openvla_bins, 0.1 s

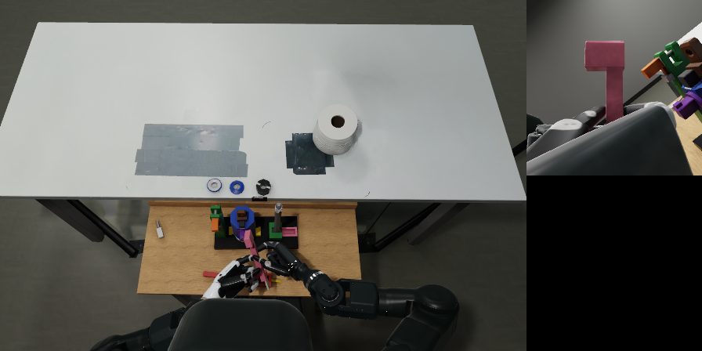R -24 205 1029, -97 -24 -4, 7 -43 90, 15, tips -18 96 192, -10 129 185, -19 101 133, -40 110 125, -61 122 120. L -12 234 1037, 69 -64 -35, 6 -43 90, 34, tips 61 91 162, 53 159 157, 50 112 118, 72 114 107, 94 120 97. Camera 1145, 0 -44 -90

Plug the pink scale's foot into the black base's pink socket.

128 128 128 128 128 128 0 128 128 128 128 128 128 128 128 128 128 128 128 128 128 128 128 128 128 128 127 128 0 128 128 128 128 128 128 128 128 128 128 128 128 128 128 128
